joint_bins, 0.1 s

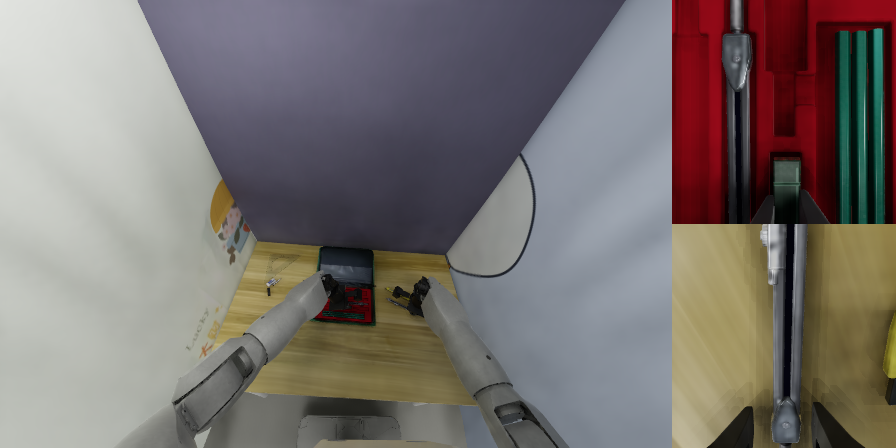R joints -8 -15 13 68 62 -33 70, 517 -269 18, 1 0 -100, 88 -48 1, 26. L joints 26 20 -53 -60 -20 13 56, 529 23 30, -4 -42 -91, -100 8 1, 10. Torso joints -108. Base. Camera 157 61 944, 69 1 -73, 1 -100 0

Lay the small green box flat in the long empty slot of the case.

128 128 128 128 128 128 128 77 128 128 128 128 128 128 128 72 128 128 128 128
